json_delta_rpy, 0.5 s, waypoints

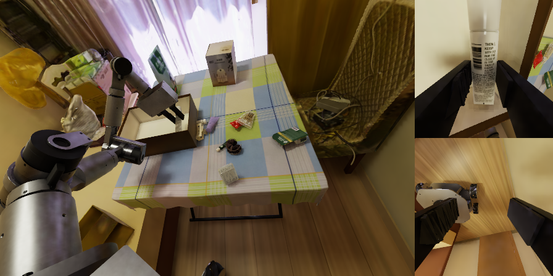R 440 -444 -1, -30 2 -95, 1 -100 -2, 72. L 638 556 102, 18 -27 -95, 51 -80 33, 32. Base. Head 35 54. Camera 291 27 596, 44 51 -74, 50 -82 -27

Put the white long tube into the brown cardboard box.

{"left": {"position": {"x": -12.5, "y": -8.1, "z": -44.0}, "rotation": {"roll": 0.0, "pitch": 0.2, "yaw": 0.0}, "grip": 0.38}, "head": {"pan": -0.1, "tilt": -0.1}}
